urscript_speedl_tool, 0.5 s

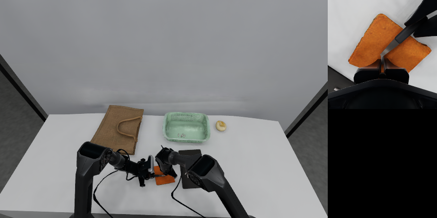R -2 969 397, 4 100 3, -72 1 69, 4. L -84 960 378, 61 79 5, -6 -3 100, 13. Camera 989, -1 74 67, 100 2 0

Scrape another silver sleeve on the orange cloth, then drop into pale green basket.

speedl(in_tool([0.000, 0.003, 0.000, -0.02, 0.00, 0.00]), a=5) # right
rq_move(255) # right
speedl(in_tool([0.003, 0.001, 0.006, 0.02, 0.02, -0.01]), a=5) # left
rq_move(255) # left
